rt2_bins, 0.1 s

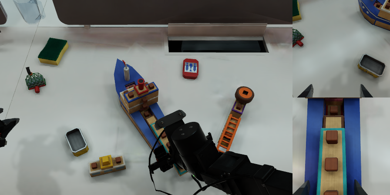R 304 -59 65, 60 33 -72, 49 -87 1, 49. L 305 321 187, 67 -38 -64, -49 -87 0, 51. Camera -3 -8 719, 57 2 -82, 3 -100 0

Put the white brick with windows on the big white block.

0 124 126 134 128 128 128 109 128 128 128 128 128 128 106
